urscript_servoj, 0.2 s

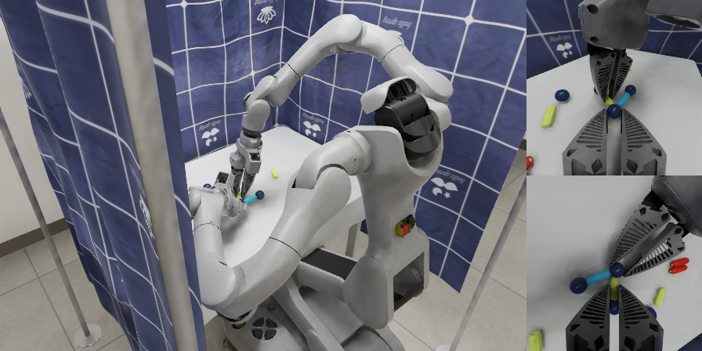R joints 53 -2 -136 -97 37 -2 37, 462 91 30, 11 16 -98, 40 90 19, 16. L joints 97 59 -15 -134 -38 40 -37, 420 127 26, 41 -67 -62, -85 -52 0, 32. Camera -465 763 889, 63 -53 -56, -65 -76 0
servoj([0.9270, -0.0293, -2.3815, -1.6995, 0.6481, -0.0268, 0.6498]) # right
rq_move(221) # right
servoj([1.6970, 1.0378, -0.2592, -2.3387, -0.6656, 0.7047, -0.6454]) # left
rq_move(188) # left

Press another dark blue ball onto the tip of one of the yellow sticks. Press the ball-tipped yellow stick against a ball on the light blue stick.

servoj([0.9322, -0.0297, -2.3739, -1.7027, 0.6530, -0.0285, 0.6478]) # right
rq_move(255) # right
rq_move(204) # left
